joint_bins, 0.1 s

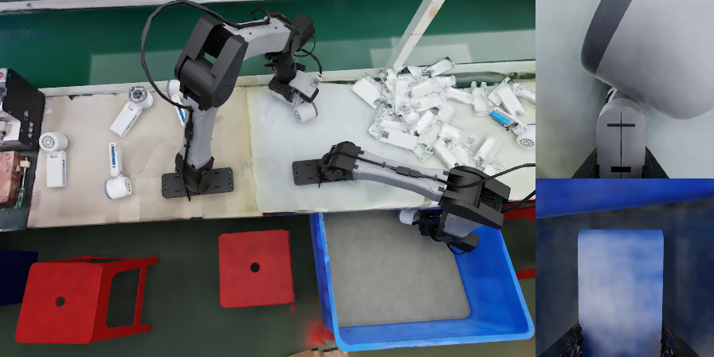R joints -120 161 82 -9 -32 -27, -118 -564 -232, 43 -30 -85, -89 -3 -45, 41. L joints -45 115 80 -54 14 83, 234 -106 36, -16 -19 -97, -78 62 1, 20. Camera -247 12 859, 27 -3 -96, -10 -100 0

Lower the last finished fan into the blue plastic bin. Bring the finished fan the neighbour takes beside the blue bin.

128 128 129 127 128 128 0 128 128 128 128 128 128 0
